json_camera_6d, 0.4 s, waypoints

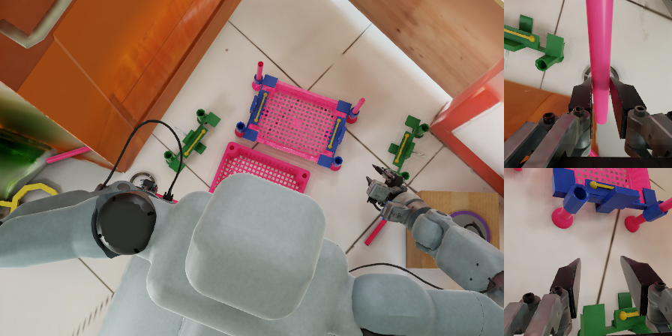R 324 13 1694, -32 -47 82, 35 -87 -35, 37. L -252 70 1605, 8 -3 100, -34 94 6, 15. Camera 1792, 0 -16 -99
{"right": {"position": [0.324, 0.013, 1.694], "rotation": [-0.880, -0.177, -0.441, 0.352, -0.867, -0.354], "gripper": 0.037}, "left": {"position": [-0.252, 0.070, 1.605], "rotation": [0.937, 0.343, -0.065, -0.340, 0.939, 0.056], "gripper": 0.015}}

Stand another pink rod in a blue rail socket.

{"right": {"position": [0.328, 0.060, 1.698], "rotation": [-0.972, 0.107, -0.210, -0.035, -0.947, -0.320], "gripper": 0.037}, "left": {"position": [-0.147, -0.017, 1.619], "rotation": [0.955, 0.007, -0.296, 0.021, 0.996, 0.092], "gripper": 0.000}}
